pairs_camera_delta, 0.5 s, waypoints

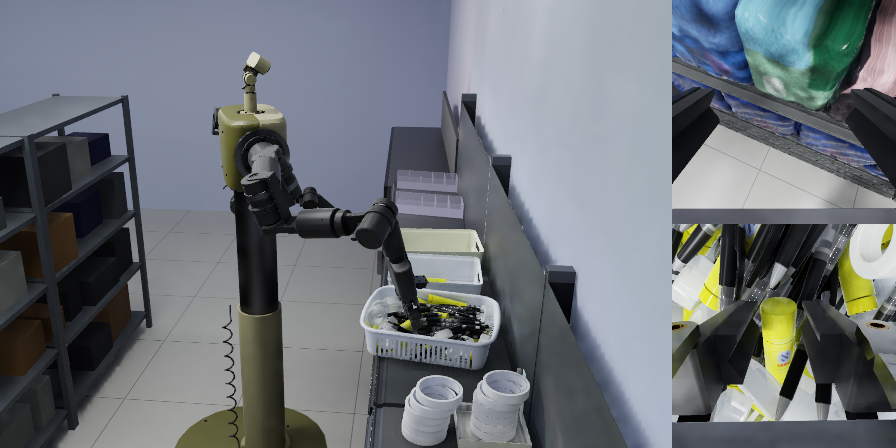R 186 228 1620, 25 76 61, 26 55 -79, 29. L 128 69 2889, 69 57 44, 29 33 -90, 78. Base. Camera 849, 0 -94 -34

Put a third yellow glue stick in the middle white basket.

R: position x=+2 y=+4 z=+5 rotation rx=-0.1 ry=+0.2 rz=+0.1 grip=-11 | L: rotation rx=+0.0 ry=-0.1 rz=+0.0 | base forward=+0 left=+0 turn_left=+0.0
